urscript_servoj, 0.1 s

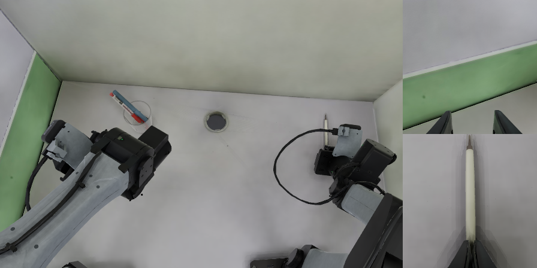R joints -35 89 22 19 -17 -17, 295 -375 14, 70 -13 -70, -19 -98 -1, 4. L joints -35 87 62 -86 -74 -111, 265 243 226, 47 84 -25, 87 -49 -1, 30. Camera 63 -19 765, 37 -2 -93, -7 -100 0
servoj([-0.6092, 1.5467, 0.3821, 0.3348, -0.3005, -0.2983]) # right
rq_move(244) # right
servoj([-0.6074, 1.5161, 1.0770, -1.4948, -1.2991, -1.9357]) # left
rq_move(177) # left

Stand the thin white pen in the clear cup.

servoj([-0.5876, 1.4250, 0.4257, 0.1589, -0.2772, -0.2789]) # right
rq_move(255) # right
rq_move(176) # left
